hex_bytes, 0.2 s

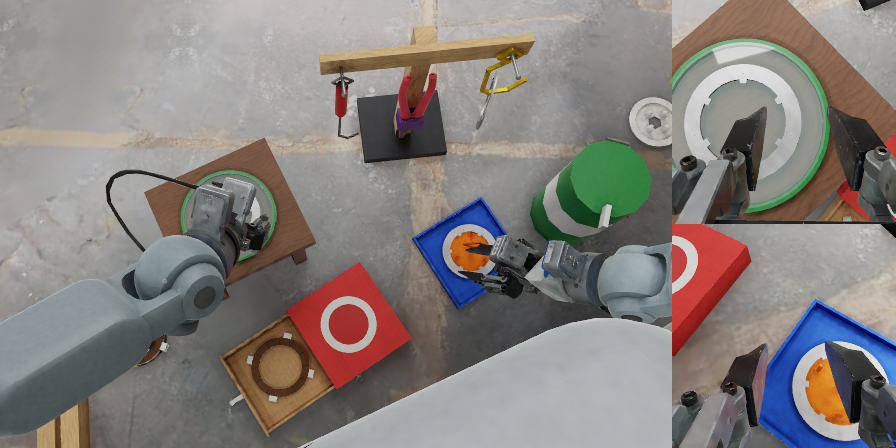R 223 1084 204, -60 76 25, 38 -1 93, 39. L -131 967 257, 14 86 48, 96 0 -28, 40. Camera 1200, 0 97 24, 100 0 0

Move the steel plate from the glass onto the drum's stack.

7B081A7F67F67F18029B57FE8127FC7F97FF8099B4
